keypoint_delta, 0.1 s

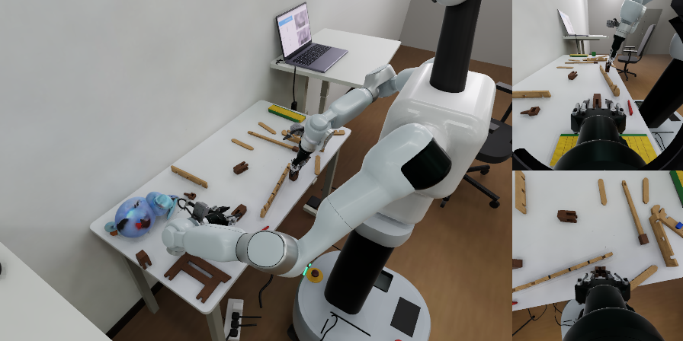R 164 928 1005, -19 97 18, 69 0 72, 30. L -87 908 772, 49 50 71, 83 0 -57, 48. Camera 962, 0 67 74, 100 0 0

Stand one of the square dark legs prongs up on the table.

R500501500520501521479501478 L500500500497500503504500498
